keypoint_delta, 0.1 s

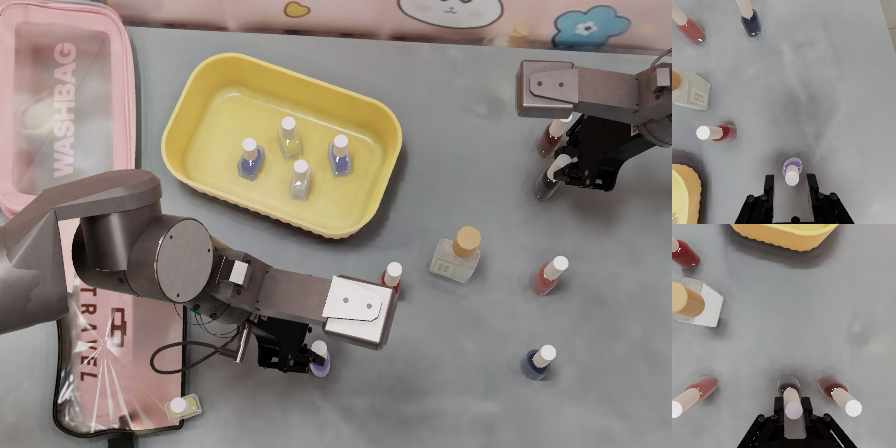R 240 883 340, -34 94 3, 10 0 99, 16. L -18 849 150, 46 88 -12, -26 0 -96, 29. Camera 966, 0 95 30, 100 0 0

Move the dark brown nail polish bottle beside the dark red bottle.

R500506500499501486502501514 L500500500499500495501500504
